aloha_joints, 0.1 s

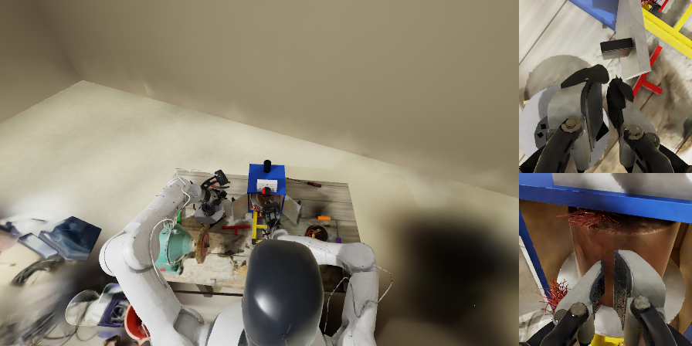R joints 11 -70 -30 -96 33 46 -43, 588 27 146, 94 35 1, 35 -94 1, 6. L joints -65 -61 83 -85 -33 -42 -8, 548 230 213, 43 -54 -72, -79 -62 0, 0. Camera -42 31 1106, 65 4 -76, 9 -100 2
[-1.131, -1.071, 1.447, -1.491, -0.571, -0.739, -0.145, 0.00, 0.194, -1.227, -0.526, -1.671, 0.575, 0.807, -0.745, 0.05]

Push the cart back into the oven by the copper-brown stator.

[-1.131, -1.071, 1.447, -1.491, -0.571, -0.739, -0.145, 0.00, 0.143, -1.298, -0.487, -1.549, 0.602, 0.846, -0.769, 0.05]
